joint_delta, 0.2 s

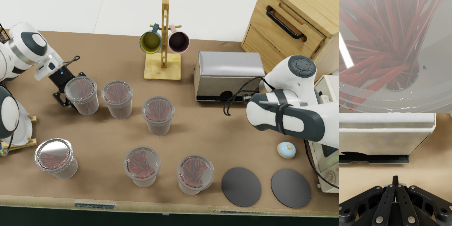R joints 24 -1 -18 -141 -4 156 8, 547 -320 69, 30 1 -95, 4 -100 0, 0. L joints 0 33 5 -95 -33 93 146, 553 328 12, -40 -58 -71, -82 57 -1, 85. Camera 2 6 857, 53 -1 -85, 3 -100 4

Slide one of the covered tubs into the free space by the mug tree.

R500500500500500500500499 L511515500519464515457460
